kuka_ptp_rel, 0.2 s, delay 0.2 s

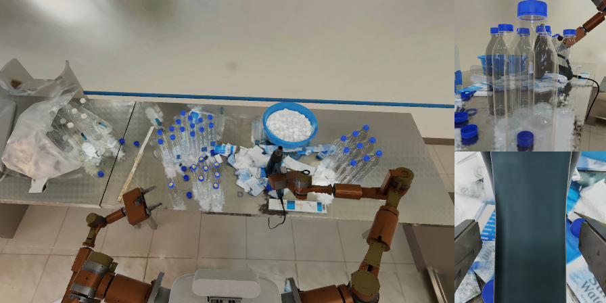R joints -15 47 8 -115 31 70 85, 586 -252 134, 75 16 -65, 22 -98 1, 49. L joints 90 79 -98 -96 -125 56 91, 421 349 143, 43 -87 22, -90 -44 0, 84. Camera -82 0 1304, 56 1 -83, 4 -100 1

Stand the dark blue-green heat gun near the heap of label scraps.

R: PTP_REL {A1 0.13, A2 -0.28, A3 0.04, A4 0.03, A5 -0.08, A6 -0.56, A7 -0.32}
R: GRIP(0.0)
